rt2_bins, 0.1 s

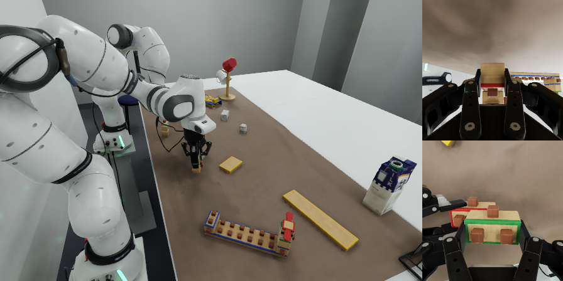R 325 -191 91, 2 0 -100, -30 -95 0, 64. L 341 -142 50, -24 -80 -56, 95 -31 3, 32. Camera 146 -903 647, 28 80 -53, 95 -33 0

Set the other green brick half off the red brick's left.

0 128 128 126 128 128 128 184 128 128 126 128 128 128 254
